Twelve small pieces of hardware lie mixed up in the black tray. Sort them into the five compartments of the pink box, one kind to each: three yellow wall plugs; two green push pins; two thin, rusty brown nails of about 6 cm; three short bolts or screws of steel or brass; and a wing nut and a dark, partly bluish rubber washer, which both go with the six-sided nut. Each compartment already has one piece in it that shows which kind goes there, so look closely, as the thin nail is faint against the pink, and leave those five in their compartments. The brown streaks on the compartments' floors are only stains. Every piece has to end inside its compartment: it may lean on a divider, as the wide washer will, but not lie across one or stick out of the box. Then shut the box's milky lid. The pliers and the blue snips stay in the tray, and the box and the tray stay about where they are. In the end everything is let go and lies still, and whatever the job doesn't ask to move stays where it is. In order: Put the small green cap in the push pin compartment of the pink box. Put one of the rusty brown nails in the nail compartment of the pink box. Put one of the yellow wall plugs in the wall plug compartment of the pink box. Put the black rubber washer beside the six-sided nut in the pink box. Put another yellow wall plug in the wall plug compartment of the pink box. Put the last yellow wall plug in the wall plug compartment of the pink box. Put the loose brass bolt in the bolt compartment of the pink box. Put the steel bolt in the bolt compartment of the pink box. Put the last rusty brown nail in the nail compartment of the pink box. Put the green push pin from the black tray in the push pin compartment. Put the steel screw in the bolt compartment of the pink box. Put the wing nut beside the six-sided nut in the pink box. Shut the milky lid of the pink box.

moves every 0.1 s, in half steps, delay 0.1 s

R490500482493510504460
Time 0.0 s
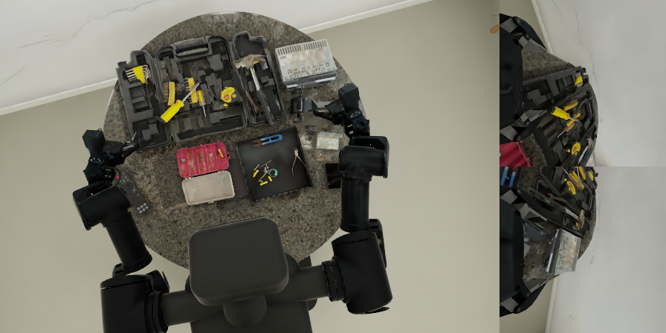C586 R563779328468558575591497541106e572747204 L400784300510559580599499488107e430748182

R479502461485520508460
R467500447482524510460e469504474
R463500443481526512460e468504476
R464502439481526512460
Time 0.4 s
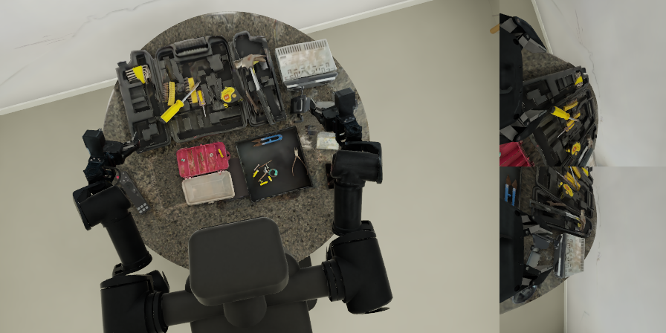C586 R559780320476565573596506526059e566747201 L400784300510559580599499488107e430748182

R460500440479528513467
R461502439479528513482
R464500442481528512493
R478506438479530511500
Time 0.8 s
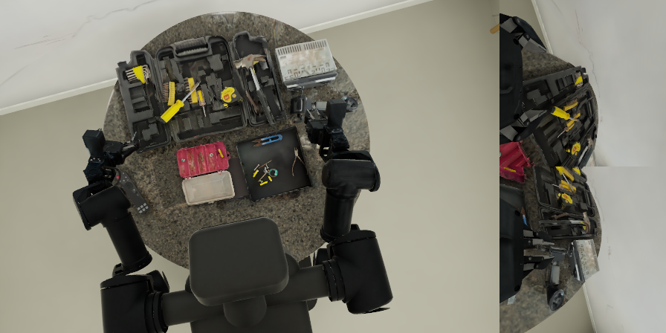C586 R550781307483573566598518505021e559748197 L400784300510559580599499488107e430748182

R478508436476530511500
R477512429473524505500
R474516429470516502500e514496483
R471518429469496495500
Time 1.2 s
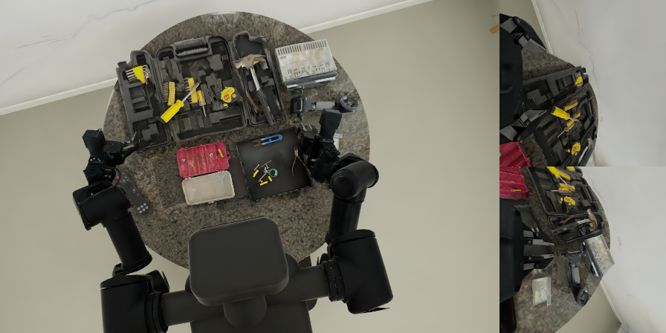C586 R545781295489582556596522485020e561747194 L400784300510559580599499488107e430748182

R470516436471482490500
R467508447474480489500e502504530
R464510447473478488500e599488530
R467514444471476487500
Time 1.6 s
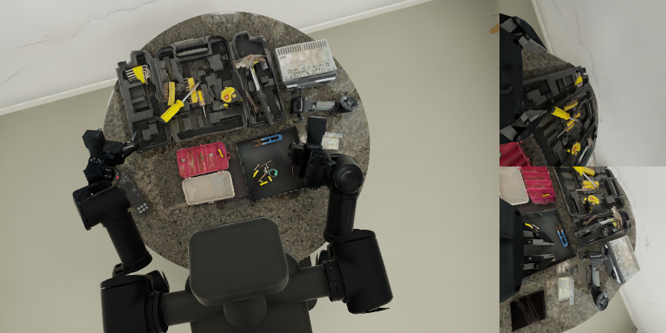C586 R538783282490592537599515491020e564746198 L400784300510559580599499488107e430748182

R475522433470472483500
R494520453483478484500
R496512469487482488500
R483510465483486492500e560450579
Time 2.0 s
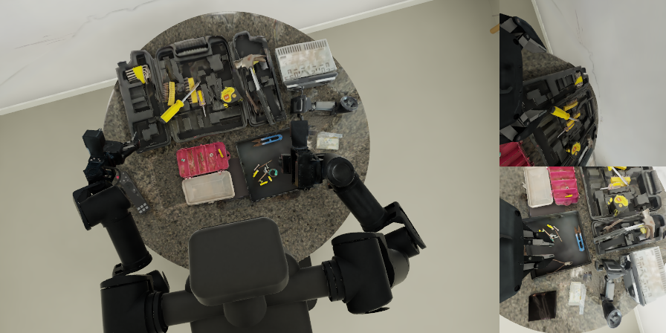C586 R532786272493598519600507503020e594737210 L400784300510559580599499488107e430748182

R488510469486484489500
R495506485493488493500
R494508492494492495500e511480541
R493510487491494495500e510480542
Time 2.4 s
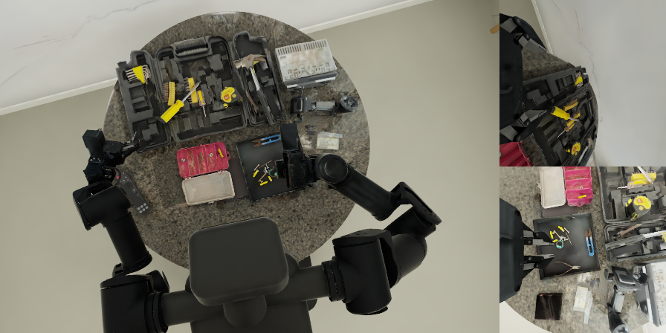C586 R529788266496600508599503511020e601730222 L400784300510559580599499488107e430748182

R494508489491492495500
R494508492494492495500
R493508493496494496500
R494506492494496497500
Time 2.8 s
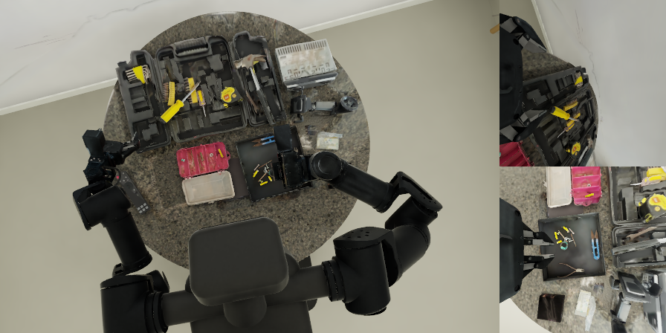C586 R527790263498600503599501515020e602728228 L400784300510559580599499488107e430748182

R496506493494496497500e502486530
R497506494496496496500e504482531
hold
hold
